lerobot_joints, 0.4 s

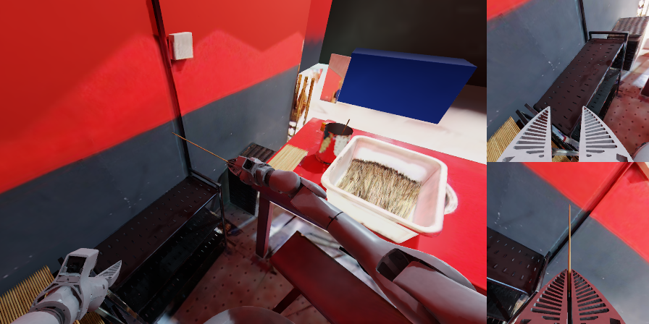R joints -27 -18 -39 -80 -13 -8 17, 711 83 106, 72 62 -32, 67 -47 58, 3. L joints 115 16 -25 -155 -18 50 10, 306 417 62, 69 25 -68, 4 -95 -31, 54. Base. Camera 55 26 642, 78 0 -63, 0 -100 0
{"right_j1.pos": -26.8, "right_j2.pos": -18.2, "right_j3.pos": -38.8, "right_j4.pos": -79.8, "right_j5.pos": -12.6, "right_j6.pos": -7.9, "right_j7.pos": 17.5, "right_grip.pos": 3, "left_j1.pos": 115.0, "left_j2.pos": 16.0, "left_j3.pos": -24.7, "left_j4.pos": -155.5, "left_j5.pos": -17.8, "left_j6.pos": 50.1, "left_j7.pos": 9.5, "left_grip.pos": 45, "forward.pos": 0.0, "left.pos": 0.0, "turn_left.pos": 0.0}

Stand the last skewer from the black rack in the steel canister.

{"right_j1.pos": -18.7, "right_j2.pos": -38.5, "right_j3.pos": -26.6, "right_j4.pos": -89.0, "right_j5.pos": -32.2, "right_j6.pos": 12.9, "right_j7.pos": 33.7, "right_grip.pos": 0, "left_j1.pos": 115.0, "left_j2.pos": 16.0, "left_j3.pos": -24.7, "left_j4.pos": -155.5, "left_j5.pos": -17.8, "left_j6.pos": 50.1, "left_j7.pos": 9.5, "left_grip.pos": 46, "forward.pos": 0.0, "left.pos": 0.0, "turn_left.pos": 0.0}
